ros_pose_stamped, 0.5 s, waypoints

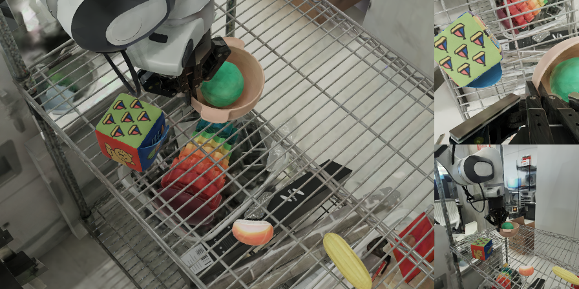R 670 121 133, 5 1 -100, 97 -23 5, 5. Camera 374 -280 842, 33 38 -86, 75 -66 0
pose: {position: {x: 0.6704, y: 0.1209, z: 0.1333}, orientation: {x: 0.784, y: 0.621, z: 0.023, w: 0.011}}
gripper: {position: 0.0049}

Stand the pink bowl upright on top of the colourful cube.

pose: {position: {x: 0.5592, y: 0.1781, z: 0.1656}, orientation: {x: 0.787, y: 0.617, z: 0.020, w: 0.025}}
gripper: {position: 0.0000}
